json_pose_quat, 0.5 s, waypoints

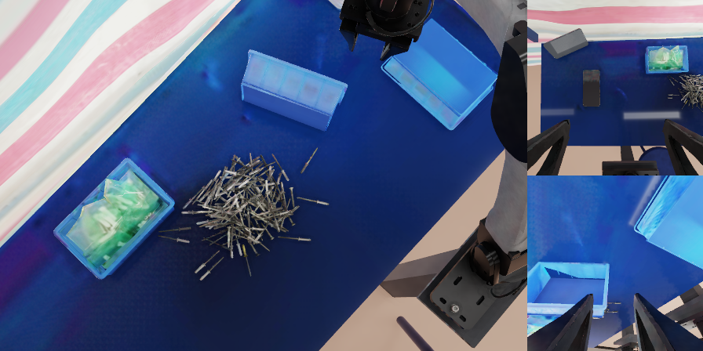R 323 -319 117, -10 24 -97, -91 -42 -1, 38. L 273 274 318, 48 0 -88, -2 -100 -1, 90. Camera 196 29 959, 13 -14 -98, -73 -68 0
{"right": {"position": [0.323, -0.319, 0.117], "rotation": [0.073, -0.835, 0.534, 0.107], "gripper": 0.038}, "left": {"position": [0.273, 0.274, 0.318], "rotation": [0.004, -0.968, 0.011, -0.249], "gripper": 0.090}}

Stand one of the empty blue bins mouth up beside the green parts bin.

{"right": {"position": [0.321, -0.312, 0.098], "rotation": [0.115, -0.784, 0.595, 0.138]}}
